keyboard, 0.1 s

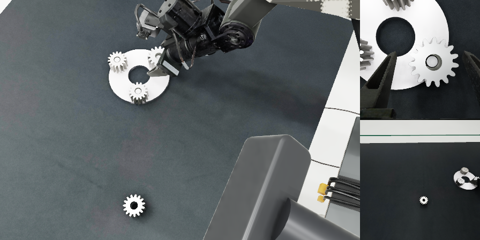R -48 625 387, -57 79 23, 37 0 93, 73. Camera 659, 0 93 36, 100 0 0

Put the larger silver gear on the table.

> s1 x40
